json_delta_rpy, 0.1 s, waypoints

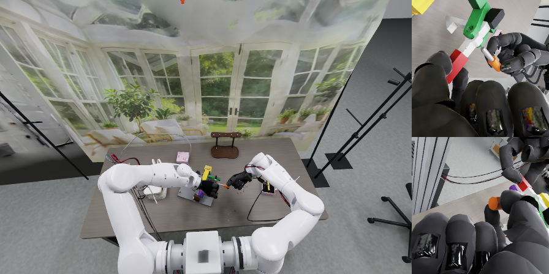R 368 -149 259, -38 92 14, 9 -11 99, 12, tips -12 -139 203, -1 -149 192, -10 -118 108, 4 -116 106, 15 -113 97. L 347 -58 263, 32 -9 -94, -36 -93 -3, 13, tips -8 146 195, -1 153 180, -8 128 111, 4 125 96, 20 119 86. Camera -103 -8 1268, 65 -3 -76, -5 -100 -1

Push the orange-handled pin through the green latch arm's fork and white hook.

{"right": {"position": {"x": 0.1, "y": 0.1, "z": 0.2}, "rotation": {"roll": -0.1, "pitch": -0.2, "yaw": -0.3}, "grip": 0.00, "thumb": {"thumb_x": -0.1, "thumb_y": 0.1, "thumb_z": 0.1}, "index": {"index_x": -0.1, "index_y": -0.3, "index_z": 0.2}, "middle": {"middle_x": 0.1, "middle_y": 0.1, "middle_z": 0.1}, "ring": {"ring_x": 0.1, "ring_y": 0.0, "ring_z": 0.1}, "little": {"little_x": -0.2, "little_y": -0.1, "little_z": -0.2}}, "left": {"position": {"x": 1.9, "y": -0.2, "z": -2.1}, "rotation": {"roll": 0.1, "pitch": 0.0, "yaw": 0.1}, "grip": 0.00, "thumb": {"thumb_x": -0.4, "thumb_y": 0.2, "thumb_z": 0.0}, "index": {"index_x": -0.1, "index_y": 0.3, "index_z": 0.2}, "middle": {"middle_x": -0.2, "middle_y": 0.1, "middle_z": -0.2}}}
